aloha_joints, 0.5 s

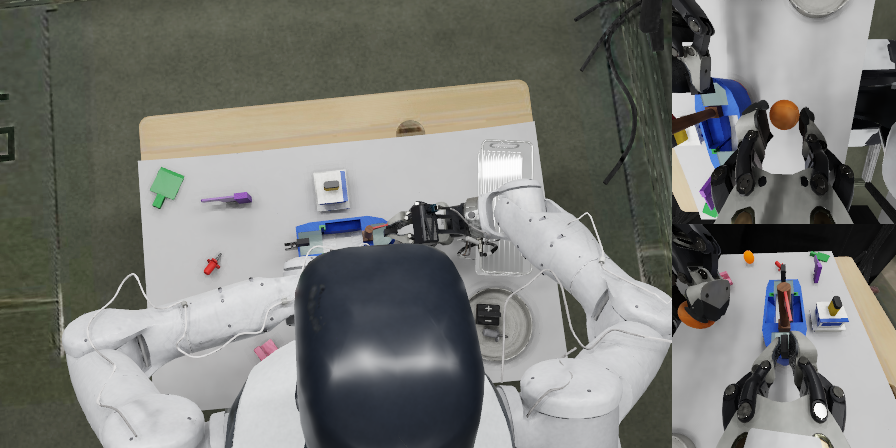R joints -56 -49 25 -63 -90 -46 -40, 322 -94 98, -1 94 -35, 100 1 0, 11. L joints 51 -64 -7 -104 59 -12 -54, 202 -51 115, 0 -47 -88, -100 0 0, 38. Camera 93 29 1625, 16 -1 -99, -9 -100 0
[0.894, -1.122, -0.115, -1.817, 1.030, -0.214, -0.936, 0.31, -0.982, -0.857, 0.433, -1.095, -1.569, -0.801, -0.695, 0.09]

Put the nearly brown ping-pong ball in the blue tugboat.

[0.846, -1.045, -0.202, -1.748, 0.968, -0.358, -0.863, 0.00, -0.982, -0.857, 0.433, -1.095, -1.569, -0.801, -0.695, 0.00]
